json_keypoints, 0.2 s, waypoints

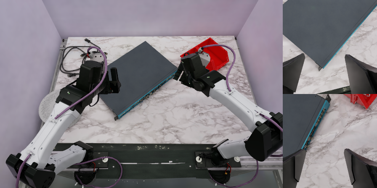R 338 -156 180, 72 -4 -69, -30 -92 -27, 76. L 273 182 240, 76 -24 -60, -13 -97 21, 79. Camera -164 45 948, 48 0 -88, 0 -100 0
{"right": {"points": [251.5, -151.2, 262.9, 352.8, -111.3, 193.1, 323.8, -199.7, 167.3]}, "left": {"points": [182.1, 210.7, 312.7, 266.6, 134.3, 250.7, 279.9, 229.7, 229.6]}}

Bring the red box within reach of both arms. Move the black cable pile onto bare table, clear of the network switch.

{"right": {"points": [296.5, -187.0, 254.3, 394.8, -178.6, 173.2, 348.8, -251.1, 157.0]}, "left": {"points": [255.7, 222.0, 290.3, 341.8, 154.2, 223.5, 352.6, 243.1, 208.9]}}
